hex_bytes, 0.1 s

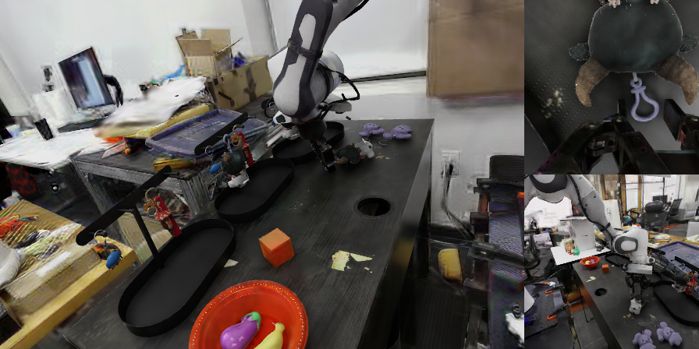R 96 435 799, 22 97 4, 18 0 -98, 40. Camera 449, -11 46 88, 97 22 0

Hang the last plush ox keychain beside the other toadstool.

7FB8007FC800800800FFB
